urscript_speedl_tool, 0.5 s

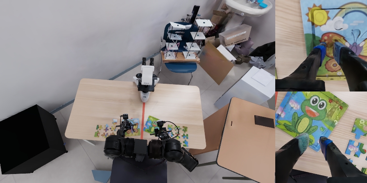R 178 1224 286, -8 87 49, 99 -1 17, 20. L -86 1302 330, -1 98 20, 100 0 7, 11. Camera 1319, 1 89 46, 100 -1 0

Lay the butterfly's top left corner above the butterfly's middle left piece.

speedl(in_tool([0.000, 0.000, 0.000, 0.00, 0.00, 0.00]), a=5) # right
rq_move(197) # right
speedl(in_tool([0.021, -0.081, -0.023, -0.01, 0.01, 0.06]), a=5) # left
rq_move(243) # left
